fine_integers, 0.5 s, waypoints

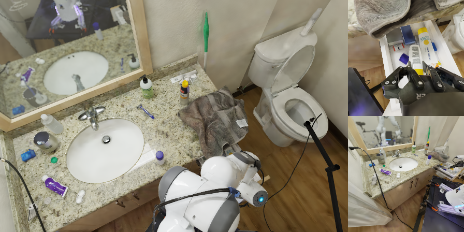R 493 -2 -55, 34 40 -85, 74 -67 -2, 40. Camera 99 64 1143, 37 27 -89, 59 -81 -1
49330,-228,-5468,-25800,-11307,-7210,3955

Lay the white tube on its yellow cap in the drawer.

53053,4513,-8060,-24961,-11109,-8845,2
